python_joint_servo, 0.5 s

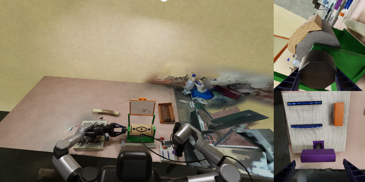R joints 57 -113 -79 -126 -110 87 -136, 267 -339 85, 0 1 -100, 100 -1 0, 80. L joints 113 149 98 -82 17 -64 98, 405 72 105, 0 -100 1, -45 -1 -89, 54. Camera -91 -22 1077, 70 -1 -71, 2 -100 3
right.servo_j([0.996, -1.968, -1.381, -2.200, -1.916, 1.524, -2.380])
right.gripper.move(0.080)
left.servo_j([1.975, 2.607, 1.710, -1.422, 0.302, -1.117, 1.710])
left.gripper.move(0.054)

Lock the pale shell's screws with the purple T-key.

right.servo_j([1.038, -1.977, -1.344, -2.228, -1.868, 1.459, -2.355])
right.gripper.move(0.076)
left.gripper.move(0.030)
